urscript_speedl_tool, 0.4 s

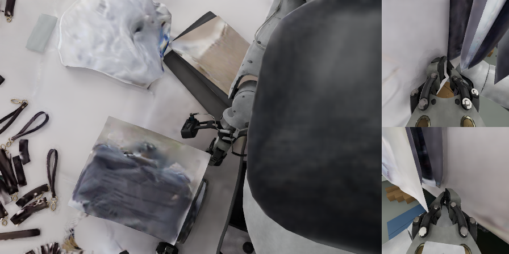R 57 895 86, -38 72 -58, 24 69 69, 0. L -60 925 -151, 33 59 74, 23 -81 54, 0. Camera 944, 0 98 21, 100 0 0

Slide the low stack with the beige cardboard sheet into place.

speedl(in_tool([0.022, 0.021, -0.115, -0.03, 0.08, 0.15]), a=5) # right
rq_move(255) # right
speedl(in_tool([0.045, -0.003, -0.012, 0.03, -0.02, 0.02]), a=5) # left
rq_move(255) # left
